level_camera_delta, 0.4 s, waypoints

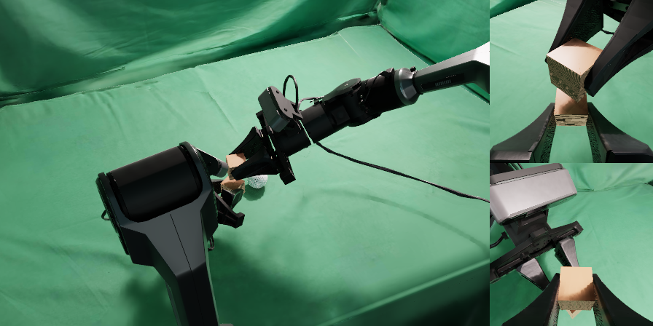R -12 649 642, -86 45 -22, -24 1 97, 29. L -28 698 628, 53 45 72, 81 -1 -59, 30. Camera 784, 0 71 71, 100 0 0

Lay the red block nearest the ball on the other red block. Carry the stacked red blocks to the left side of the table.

R494520498499501500471 L500500500500500500470
